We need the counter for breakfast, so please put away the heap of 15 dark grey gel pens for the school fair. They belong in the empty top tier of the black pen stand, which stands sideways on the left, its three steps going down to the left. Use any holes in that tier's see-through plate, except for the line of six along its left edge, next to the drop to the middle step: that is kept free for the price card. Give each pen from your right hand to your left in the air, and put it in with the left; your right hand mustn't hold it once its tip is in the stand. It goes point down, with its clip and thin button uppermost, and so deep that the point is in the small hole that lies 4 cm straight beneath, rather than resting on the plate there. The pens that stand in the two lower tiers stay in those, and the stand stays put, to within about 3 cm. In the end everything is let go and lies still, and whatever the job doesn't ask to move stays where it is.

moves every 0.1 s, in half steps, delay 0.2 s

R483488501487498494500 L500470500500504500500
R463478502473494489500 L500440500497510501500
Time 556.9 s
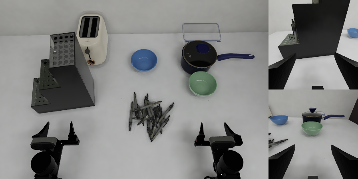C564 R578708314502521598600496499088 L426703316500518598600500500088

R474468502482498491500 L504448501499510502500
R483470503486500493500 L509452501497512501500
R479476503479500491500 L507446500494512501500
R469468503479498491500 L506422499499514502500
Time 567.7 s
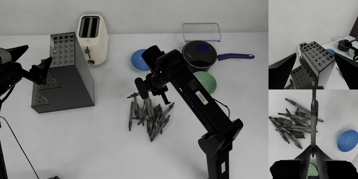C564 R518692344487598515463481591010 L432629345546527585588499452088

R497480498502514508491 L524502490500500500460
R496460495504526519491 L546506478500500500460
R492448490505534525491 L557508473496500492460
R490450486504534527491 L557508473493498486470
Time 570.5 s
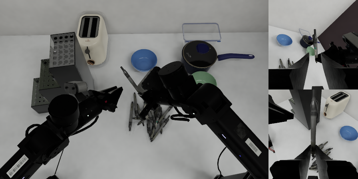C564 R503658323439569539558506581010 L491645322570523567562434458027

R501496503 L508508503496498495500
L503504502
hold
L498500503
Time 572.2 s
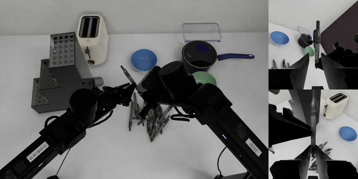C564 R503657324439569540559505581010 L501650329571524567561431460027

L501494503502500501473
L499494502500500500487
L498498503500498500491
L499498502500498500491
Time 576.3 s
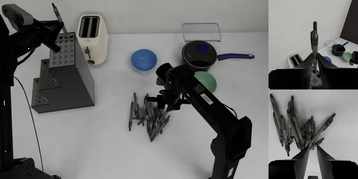C564 R530712327489599487599510492019 L447623367562525575577498437010

R508500496494542491500 L509504516
R508500496494540491500 L510506517
R508500496494536491500 L509508516
R508500496494536491500 L509508516
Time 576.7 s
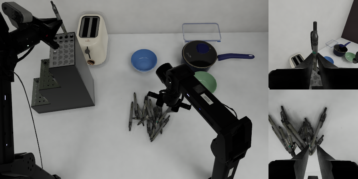C564 R530712327490599487593505464019 L446624371562525575577499437010

R508500496494534491500 L509506516
R508502496494534491500 L509508516
R508500496494522494500 L505506511
R508500496496512495500 L503504507
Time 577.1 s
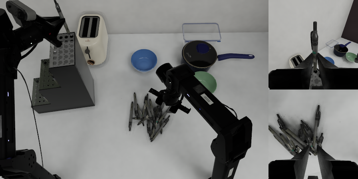C564 R530712327490599487584501445019 L447625373562525574577499436010

R508502496496504495500 L502502504
R508502496
R508500496 L501504503
R508500496 L502504501
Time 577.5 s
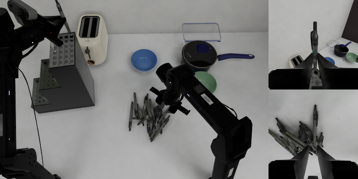C564 R530712327490599487580500440019 L447625374562524575577500436010

R507500497
R506500499
hold
hold
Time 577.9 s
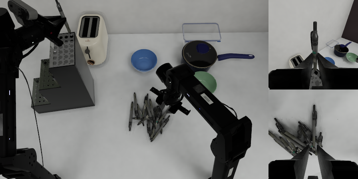C564 R530712327491599486580499439019 L447625374562524574577499436010

hold
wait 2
R488526485495500504500 L501512498
R478550471493498507500 L501526496
R478540476493498507500 L501520496
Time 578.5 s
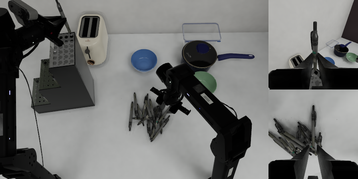C564 R531712327491598485579498439019 L448626374562525574577499436010

R481528489498500506500 L499510497
R487532494 L501508498
R490532493 L500506500
R491526496 L500502500
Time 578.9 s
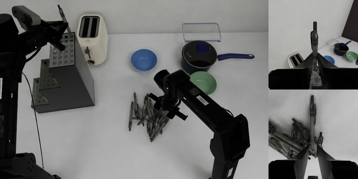C564 R528721323490598482580497440019 L448631373562525574577499436010

R492518497 L499498502
R492512494 L497498505
R493506496501498503481 L494500501
R493504496501498503481 L491500496
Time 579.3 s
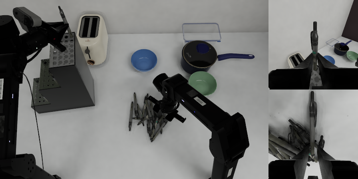C564 R528724322489598482580497439019 L448631374563525574577499436010

R496502495499500502491 L496500492
R495502497499500502491 L504498491
R495488497499500502491 L499496497
R496476495 L496498502
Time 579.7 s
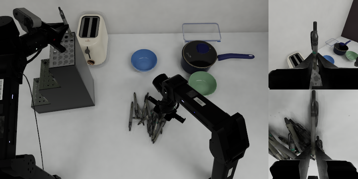C564 R527724322489598482579498439010 L447631373562525574577499436010

R498448496 L499500502
R498428496 L502504501
R498446496
R483454496506496502491 L502508501
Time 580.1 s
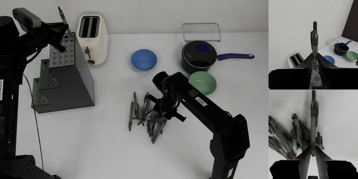C564 R527716323489598483580499439010 L447632373562524574577499436010

R467448502513492502491 L502514501
R459438507521492502491 L500518500
R454446510520494499491 L500520500
R449456512518494498491 L500524500
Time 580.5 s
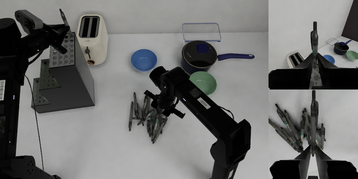C564 R522707323488599490582504443010 L448635373563525574577498436010

R443466513518494498491 L500522500
R443468513518494498491 L499518502
R448472513517496499491 L500506500
R456478512516496498491
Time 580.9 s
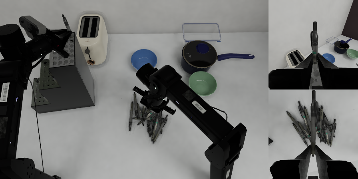C564 R511699326488599501585511448010 L448640373563525574577498436010

R463482512513498499491
R480490508508498498491
R484492506506498499491
R484492506506498499491
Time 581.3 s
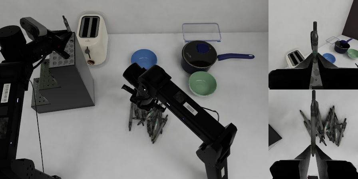C564 R504696327488599508586514451010 L448640373562525574577499436010

R481492507506498499491
R485492504506500499491
R487494506506500499491
R485494504506498499491
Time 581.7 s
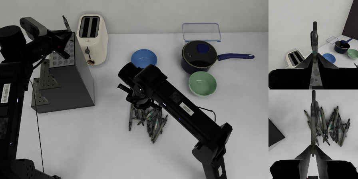C564 R500694329489599512586516452010 L448640373562525574577499436010

R485494504506498499491
R488494504
R495496504
hold
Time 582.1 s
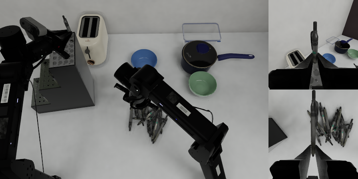C564 R497693329488598514587517453010 L448640373562525574577499436010

hold
hold
hold
R499488502506488502491 L500500500500498500514
R499476502511476505491 L500500500500500500509
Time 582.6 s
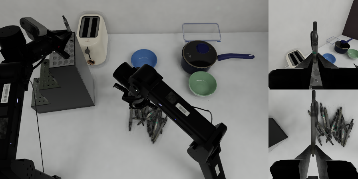C564 R497693329489598514587517453010 L448640373562525574577499436010

R500466500514466507491 L500500500500500500505
R500464500514464507491
R499468497514464507491 L489498491
R501470496514464507491 L482494481
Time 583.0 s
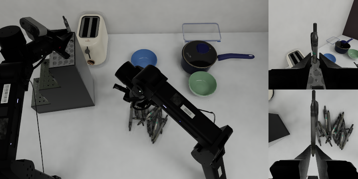C564 R498688329484597519593522470010 L448640373562524575577499436018

R501468496513464509491 L480482462498502499508
R501466496516464508491 L479474452499502502508
R502468494516466508491 L495476439499502502505
R502468494516466508491 L510482432
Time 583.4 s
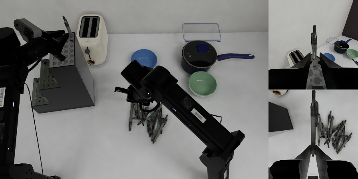C564 R500682328476594523596527492010 L444636368562524575577499436024

R503468492519466508491 L521488430
R503468492520464506491 L523494433
R503466492520464506491 L525496435493500496500
R503468492520466506491 L526498436491498492500
